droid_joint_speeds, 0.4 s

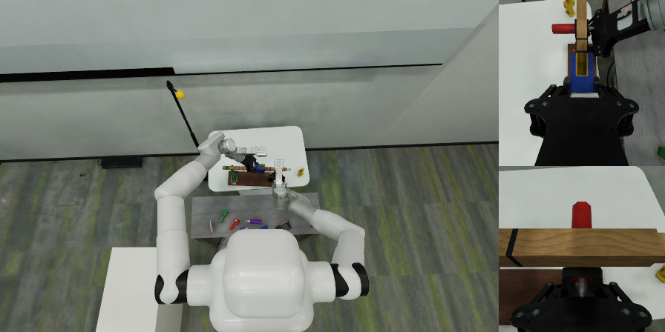R joints 32 25 -71 -79 76 8 -53, 501 -124 92, 70 -5 -71, -7 -100 0, 24. L joints -77 11 111 -44 -50 6 -53, 511 -14 196, -4 -52 -85, -100 8 0, 30. Camera 37 14 1368, 38 0 -93, -4 -100 -2

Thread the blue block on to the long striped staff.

[0.00, 0.00, 0.00, 0.00, 0.00, 0.00, 0.00, 0.47, 0.00, -0.01, 0.00, 0.02, 0.00, -0.01, -0.01, 0.38]
